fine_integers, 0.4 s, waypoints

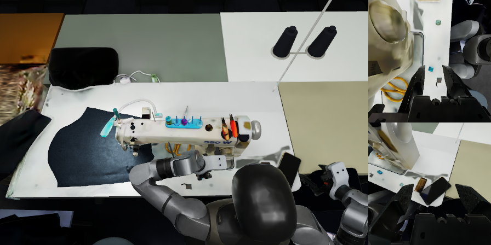R 162 -278 184, 72 32 -61, 37 -93 -5, 82. L 177 62 122, 1 -42 -91, -100 -4 0, 34. Camera -24 157 937, 45 0 -90, 0 -100 0
16172,-27809,18423,-26021,-4709,-12636,8220,17691,6246,12194,20221,-19496,4417,3369

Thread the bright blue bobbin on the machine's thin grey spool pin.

16178,-27813,18430,-26024,-4714,-12641,8220,17910,9300,5081,19596,-24916,430,3376
